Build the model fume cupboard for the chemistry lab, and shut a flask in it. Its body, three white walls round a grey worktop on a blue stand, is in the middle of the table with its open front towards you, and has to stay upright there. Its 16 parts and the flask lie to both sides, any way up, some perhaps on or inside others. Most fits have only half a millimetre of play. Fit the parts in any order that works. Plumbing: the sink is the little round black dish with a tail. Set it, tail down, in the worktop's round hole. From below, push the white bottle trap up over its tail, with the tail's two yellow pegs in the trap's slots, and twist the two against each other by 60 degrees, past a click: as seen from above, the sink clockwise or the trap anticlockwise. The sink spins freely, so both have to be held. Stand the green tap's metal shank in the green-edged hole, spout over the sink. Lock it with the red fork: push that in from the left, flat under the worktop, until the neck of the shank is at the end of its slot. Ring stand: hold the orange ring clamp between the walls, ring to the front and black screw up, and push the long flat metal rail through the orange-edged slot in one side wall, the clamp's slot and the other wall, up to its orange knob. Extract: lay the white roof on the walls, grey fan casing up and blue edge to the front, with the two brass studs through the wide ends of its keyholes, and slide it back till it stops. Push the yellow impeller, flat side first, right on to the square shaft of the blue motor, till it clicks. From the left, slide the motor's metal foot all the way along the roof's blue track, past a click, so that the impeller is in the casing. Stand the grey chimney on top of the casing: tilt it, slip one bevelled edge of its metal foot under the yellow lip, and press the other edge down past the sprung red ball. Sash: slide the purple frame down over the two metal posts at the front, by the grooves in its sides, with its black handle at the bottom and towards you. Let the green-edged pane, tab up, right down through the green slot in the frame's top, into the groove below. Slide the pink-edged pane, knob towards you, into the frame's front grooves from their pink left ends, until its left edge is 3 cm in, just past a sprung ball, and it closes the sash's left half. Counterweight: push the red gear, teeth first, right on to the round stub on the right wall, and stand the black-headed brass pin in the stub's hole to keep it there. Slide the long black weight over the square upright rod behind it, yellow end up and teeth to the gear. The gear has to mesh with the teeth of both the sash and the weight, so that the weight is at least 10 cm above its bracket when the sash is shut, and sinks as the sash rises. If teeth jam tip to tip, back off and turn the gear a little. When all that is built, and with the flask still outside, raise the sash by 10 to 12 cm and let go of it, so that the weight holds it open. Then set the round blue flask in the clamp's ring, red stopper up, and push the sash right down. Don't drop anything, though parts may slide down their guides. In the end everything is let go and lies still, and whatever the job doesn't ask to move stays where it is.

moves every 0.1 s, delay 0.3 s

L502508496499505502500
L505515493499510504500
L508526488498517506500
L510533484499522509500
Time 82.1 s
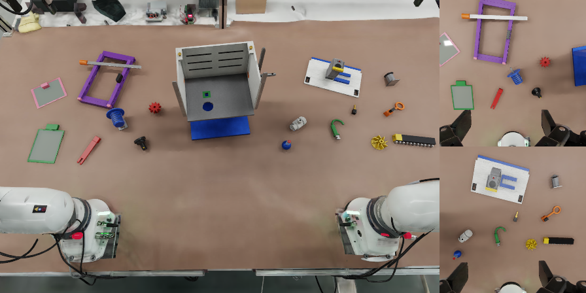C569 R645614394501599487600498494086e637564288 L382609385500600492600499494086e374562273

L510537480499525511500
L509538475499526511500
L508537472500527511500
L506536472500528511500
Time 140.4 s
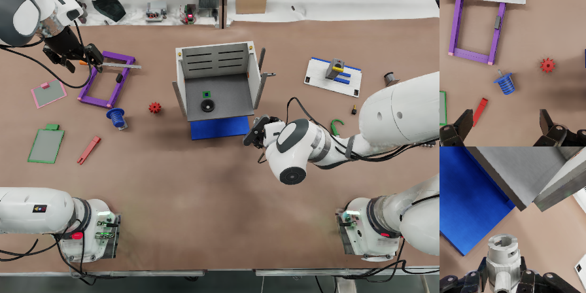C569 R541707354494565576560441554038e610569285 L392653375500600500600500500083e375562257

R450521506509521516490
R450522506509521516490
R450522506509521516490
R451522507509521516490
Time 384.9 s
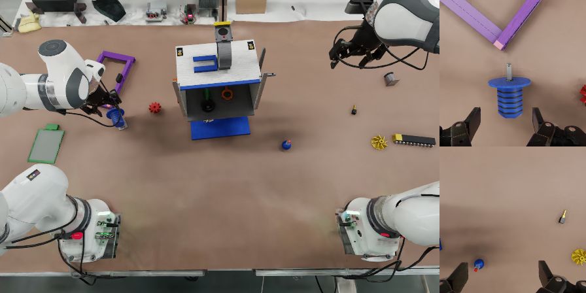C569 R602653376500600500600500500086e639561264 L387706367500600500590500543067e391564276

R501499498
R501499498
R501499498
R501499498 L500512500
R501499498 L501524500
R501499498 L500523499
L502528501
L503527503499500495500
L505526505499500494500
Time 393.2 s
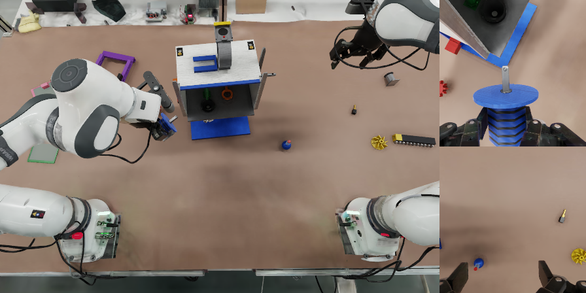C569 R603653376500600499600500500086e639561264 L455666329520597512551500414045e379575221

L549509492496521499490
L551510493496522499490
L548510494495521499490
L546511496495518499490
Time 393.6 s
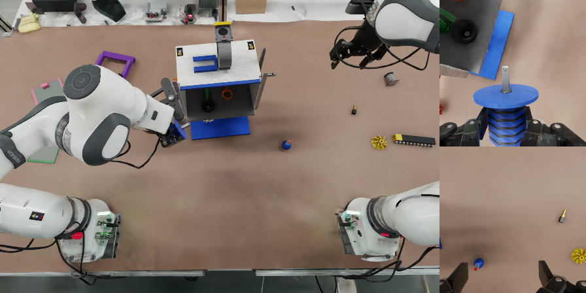C569 R603653376500600499600500500086e639561264 L463665325521597512537503407045e378574223

L541512498495515499490
L535512501495512499490
L530511502495511500490
L525511505495508501490
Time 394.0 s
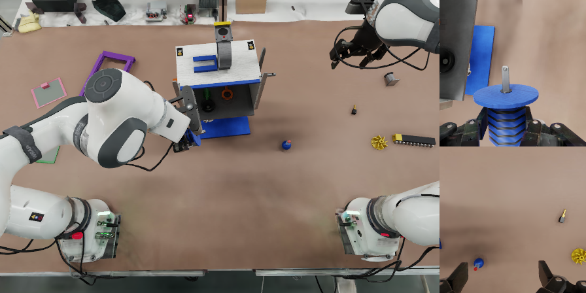C569 R603653376500600499600500500086e639561264 L475666321524597509521504402045e380570229

L521511507496506501490
L518511510496505501490
L516511511496504502490
L515511513496503502490
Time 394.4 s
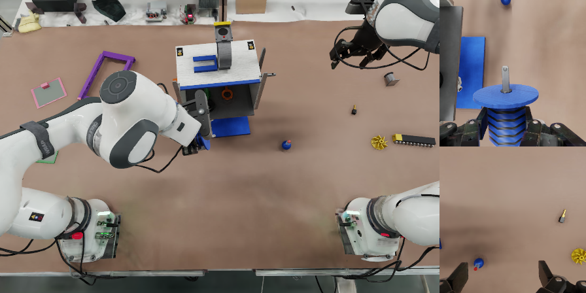C569 R603653376500600499600500500086e639561264 L482667319526596507514503401045e382568235

L516511513496503502490
L514510513496502502490
L512508512496501501490
L509507511496501501490
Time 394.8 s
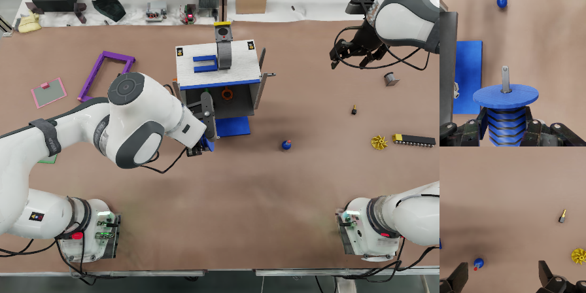C569 R603653376500600499600500500086e639561264 L485668319526596506511503401045e383567238

L507506511496501501490
L507506510496501502490
L507506510496501502490
L506507509496501501490
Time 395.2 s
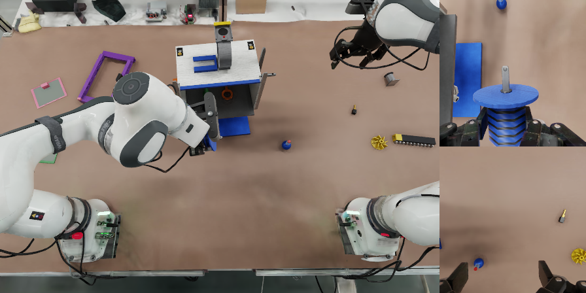C569 R603653376500600499600500500086e639561264 L486669319526596506511503401045e384566240

L505509505495501501490
L503510500495501501490
L501509497496501501490
L500506495
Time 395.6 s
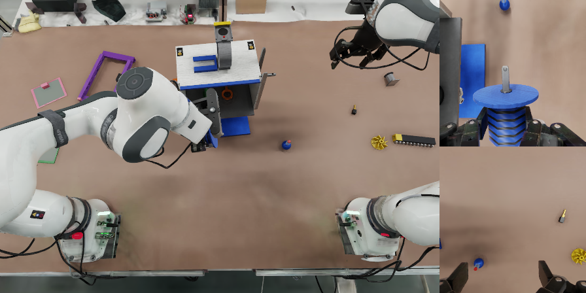C569 R603653376500600499600500500086e639561264 L488668322526596506511503401045e385566243

L498502496
L497499497
L497498498
L497498499
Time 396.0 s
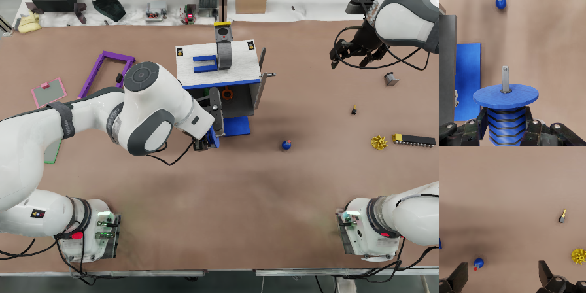C569 R603653376500600499600500500086e639561264 L489671322525597502510499400045e386565248

L497497499
L496497500
L496497500
L496497500
L497498500
L497498500
L497500500
L498501500
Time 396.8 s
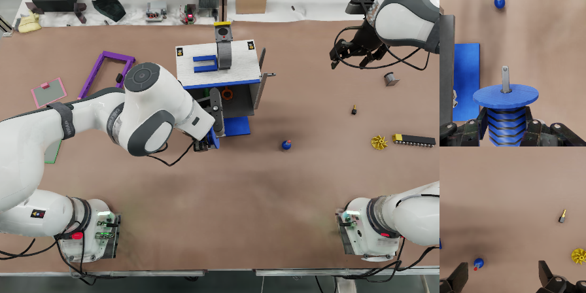C569 R603653376500600499600500500086e639561264 L489670322525597502509500400045e386565248

L498502500
L498503500
L498502500
hold
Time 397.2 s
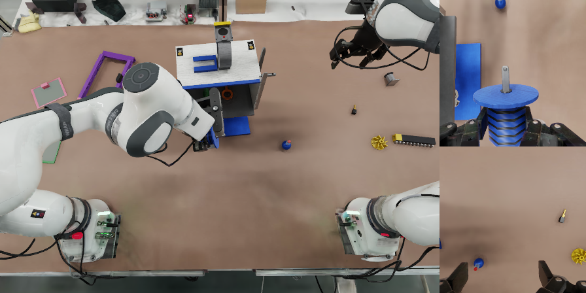C569 R603653376500600499600500500086e639561264 L488670322525597503509500400045e386565246

hold
hold
L502500499
R509508497499499500500
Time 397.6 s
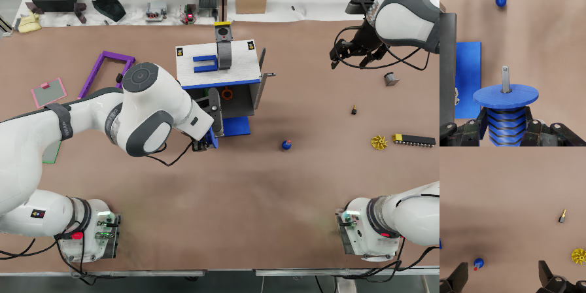C569 R603653376500600499600500500086e639561264 L488670322524597502510500400045e386565246

R517516494497499499500
R527525490495499499500
R534530488493499499500
R536531489493498499500
R537532490493498499500
R537532491493498499500
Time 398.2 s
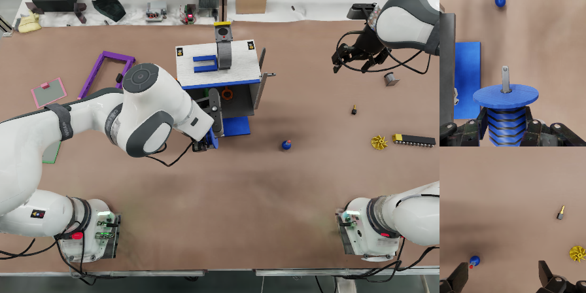C569 R607657373500600496600500500086e639561264 L488670322524597502510500400045e386565246

R537534491493498499500
R527526496495498499500
R528528497495498498500
R530530497494498498500
